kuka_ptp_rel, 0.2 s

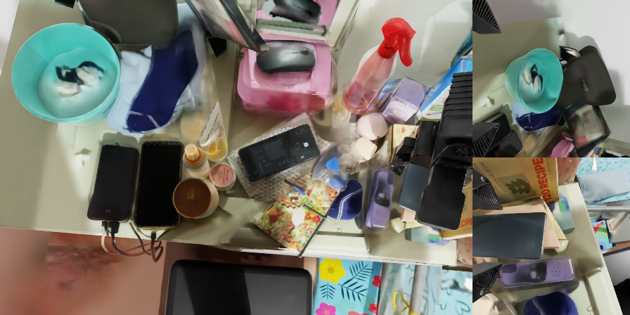R joints 41 -137 -23 -118 0 -19 60, 336 -287 70, -7 -23 -97, 24 94 -24, 68. L joints 26 25 76 -151 8 73 -86, 268 447 227, 76 -30 -58, -38 -93 0, 103. Camera 177 30 731, 24 2 -97, 9 -100 0

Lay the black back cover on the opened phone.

R: PTP_REL {A1 0.38, A2 0.03, A3 0.03, A4 -0.01, A5 0.29, A6 0.27, A7 -0.17}
R: GRIP(67.5)
